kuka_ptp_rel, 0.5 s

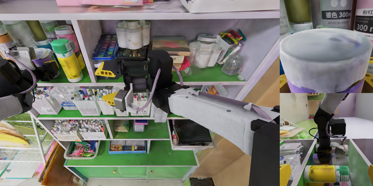R joints 27 111 84 24 -68 -91, 372 124 361, -9 100 -1, 2 1 100, 94. L joints 25 111 77 36 25 0, 554 418 340, 100 0 3, 0 -100 -2, 64. Camera 72 8 617, 73 0 -69, 0 -100 -1

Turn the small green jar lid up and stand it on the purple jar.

R: GRIP(94.0)
L: PTP_REL {A1 0.01, A2 -0.05, A3 0.12, A4 0.24, A5 0.04, A6 -0.22}
L: GRIP(79.7)
